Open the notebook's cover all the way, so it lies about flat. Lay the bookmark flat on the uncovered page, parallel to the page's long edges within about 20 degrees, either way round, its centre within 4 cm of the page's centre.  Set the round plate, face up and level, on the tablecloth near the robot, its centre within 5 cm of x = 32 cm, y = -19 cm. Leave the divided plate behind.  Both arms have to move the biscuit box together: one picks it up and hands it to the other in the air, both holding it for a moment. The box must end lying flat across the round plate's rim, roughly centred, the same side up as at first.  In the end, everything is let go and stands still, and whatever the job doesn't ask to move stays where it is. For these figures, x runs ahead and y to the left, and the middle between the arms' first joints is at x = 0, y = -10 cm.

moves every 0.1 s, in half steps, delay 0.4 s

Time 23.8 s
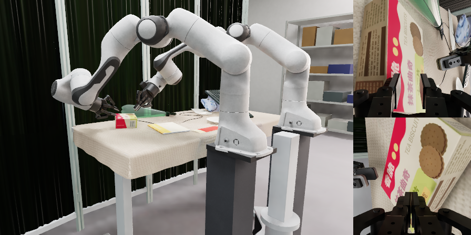C511 R443554599443567453552574542002e580461606 L421555582560542568549413510022e479464513

L501496496
hold
hold
hold
hold
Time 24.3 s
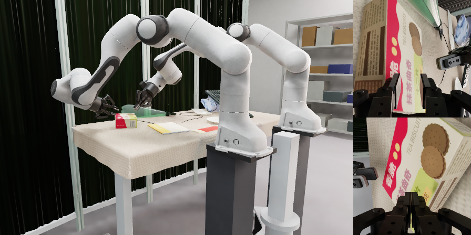C511 R443554599443567452552574542002e580461606 L420554582561542568549413510022e479464512

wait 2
R494510500 L492498503502500501540
R490518502 L485496505502500501540
R487524502 L486496504500500500540
R489520501 L496500502500500497540
R493508499 L500502500500500500540
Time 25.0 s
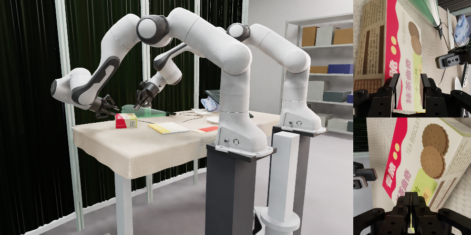C511 R443554599443567452552574542002e580461606 L421554581561542568549413510024e479464512

R497510500 L499502502500500500533
R500512500 L499500502500500500524
R500512500 L499500502500500500515
R499508502 L498500499500500500506
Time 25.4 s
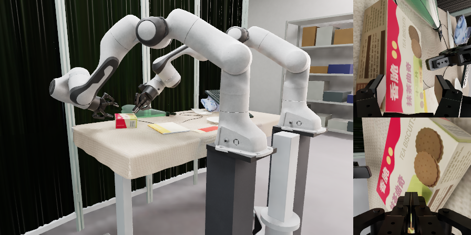C511 R441558600443566452551575542002e578465606 L419553582561542568549413510057e479465512

R497504500
R497508500
R500510500
R500508500
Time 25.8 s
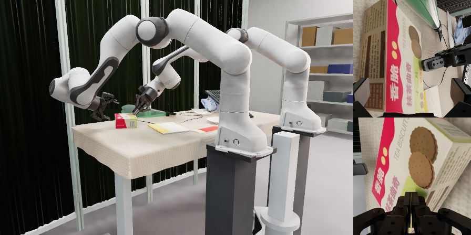C511 R441560600443567452552575542002e578467606 L419553582561542568549413510085e479465512

R500508500
R500508500
R500510500
R500508500
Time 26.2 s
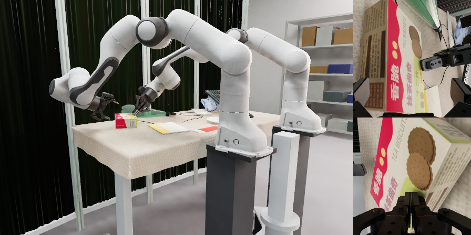C511 R441561600443567452551575542002e578468606 L419553582560542568549413510085e479466512

R500508500
R500508500
R500508500
R500508500
R500508500
R500508500
R500508500
R502508501
R503506500
R507506501 L502502501
R511506502
R517506505 L502502504
R522506506 L503502505
R523506504 L506504508
R523508504 L508506509
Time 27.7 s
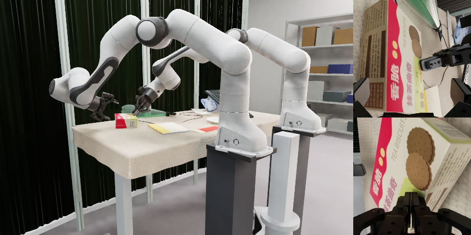C511 R441561600443566452551575542002e578468606 L419554582561542568549413510085e479466512

R523510504 L509506511
R523510504 L509506514
R520512504 L512506516
R517512505 L515508519
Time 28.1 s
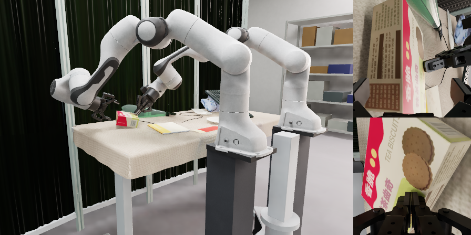C511 R444561601443566452551575542002e579465608 L420554583561542567549413510085e479466513

R511512502 L518512521
R507510501 L520512523
R506510500 L520512523
R506510500 L517510520
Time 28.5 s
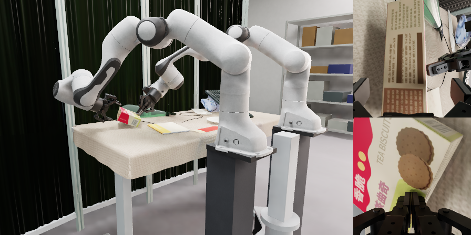C511 R447561601443566452551575542002e581463609 L422556585561542567549413510085e479465514

R506510500 L514506515
R506510500 L511506512
R506510500 L509504511
R506510500 L509506511
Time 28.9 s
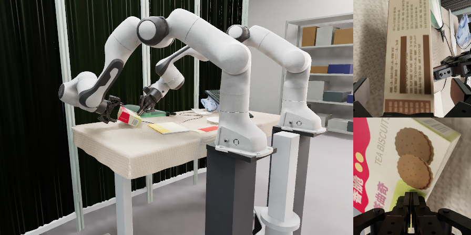C511 R448561601443566452551575542002e581463609 L426559590561542567549413510085e480464516

R506510500 L508504509
R506510500 L508504509
R506510500 L508502509
R506510500 L505502507
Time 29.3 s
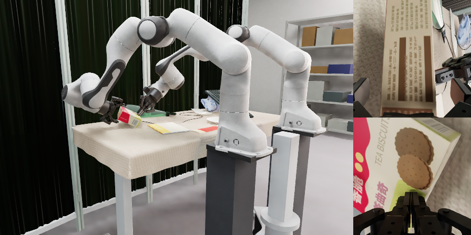C511 R448561601443566452551575542002e581463609 L428560592561542567549413510085e481464517

R506510500 L502500504
R506510500
R506510500
R506510500
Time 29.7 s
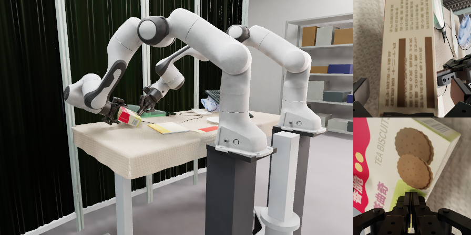C511 R448561601443566452551575542002e581463609 L429561594561542567549413510085e481464518

R506510500
R506510500
R506510500
R506510500
R506510500 L500500500500500500460
R506510500 L500500500500500500460
R506510500 L500500500500500500460
